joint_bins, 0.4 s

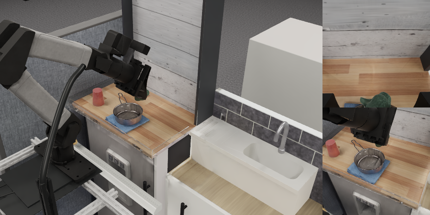R joints 0 59 29 -7 2 1, 293 -5 95, 79 -3 -61, -3 -100 1, 39. Camera -427 -743 730, 62 56 -55, 67 -74 1

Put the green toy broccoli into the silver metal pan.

158 107 118 95 153 151 68
